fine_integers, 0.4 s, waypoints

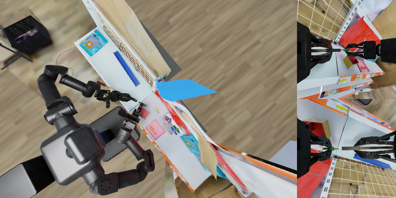R 418 44 89, 61 35 -71, 62 36 70, 16. L 361 150 84, 74 -57 -36, -61 -36 -70, 16. Camera 418 -52 1194, 6 10 -99, 84 -55 0
41783,4412,8900,13041,22509,9171,1579,36086,15010,8426,-18201,17127,-17146,1599

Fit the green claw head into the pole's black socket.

41677,4773,8902,13048,22517,9202,0,36089,15026,8412,-18200,17121,-17152,0
